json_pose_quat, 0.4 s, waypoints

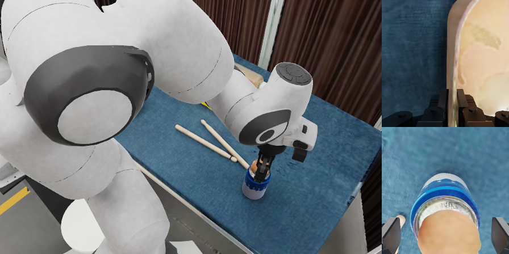R 342 -382 133, -1 1 -100, -94 -33 1, 72. L 285 206 50, -21 -32 -92, 0 -95 33, 7. Camera -134 -541 889, 47 40 -78, 65 -76 0
{"right": {"position": [0.342, -0.382, 0.133], "rotation": [0.000, 0.815, -0.580, -0.005], "gripper": 0.072}, "left": {"position": [0.285, 0.206, 0.050], "rotation": [0.164, 0.981, -0.018, -0.104], "gripper": 0.007}}

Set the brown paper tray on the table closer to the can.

{"right": {"position": [0.349, -0.340, 0.190], "rotation": [0.001, 0.803, -0.596, -0.002]}, "left": {"position": [0.284, 0.206, 0.101], "rotation": [0.164, 0.981, -0.019, -0.106]}}
